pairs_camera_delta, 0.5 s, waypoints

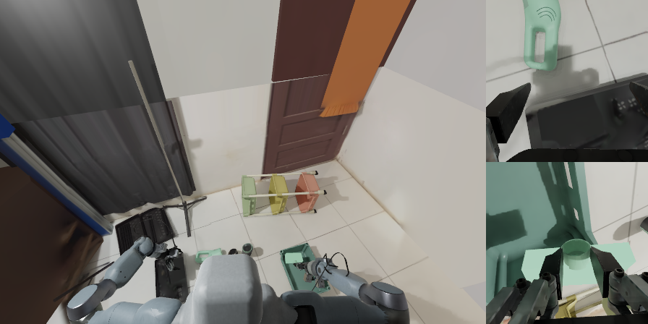R 350 673 1295, -33 34 88, -94 -17 -29, 28. L -394 632 1261, 50 58 64, 6 72 -69, 97. Camera 1550, 1 -70 -72

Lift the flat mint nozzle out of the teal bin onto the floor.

R: position x=-45 y=-28 z=-35 rotation rx=-14.3 ry=+2.3 rz=+30.8 grip=-28 | L: position x=+0 y=+0 z=+0 grip=+1
